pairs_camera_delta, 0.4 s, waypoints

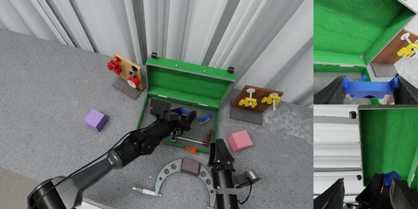R 187 125 620, -4 -91 41, -1 41 91, 52. L 103 29 706, 73 -39 56, 65 18 -73, 55. Camera 807, 0 -45 -89

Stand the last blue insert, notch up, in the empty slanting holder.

R: position x=-2 y=+1 z=+0 rotation rx=-0.2 ry=-0.1 rz=+0.2 grip=+1 | L: position x=-23 y=-23 z=+51 rotation rx=+13.2 ry=-15.6 rz=+26.2 grip=-15
